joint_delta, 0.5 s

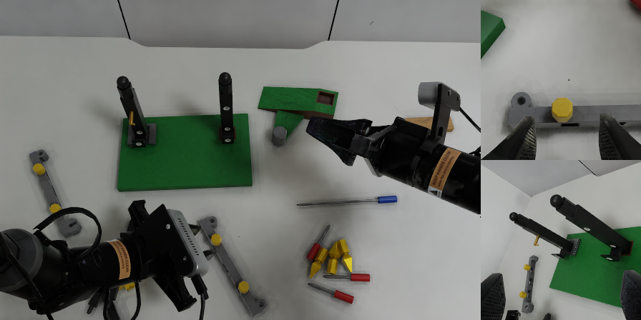R joints 1 87 -27 -68 -55 83, 315 -128 210, 56 77 -29, 37 -55 -75, 69. L joints -40 107 -17 22 -47 -4, 210 48 58, 38 -66 -65, -86 -51 1, 36. Camera 11 -14 700, 47 0 -89, 1 -100 0

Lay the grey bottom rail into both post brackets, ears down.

R500498500500500500501 L478559456463486518499
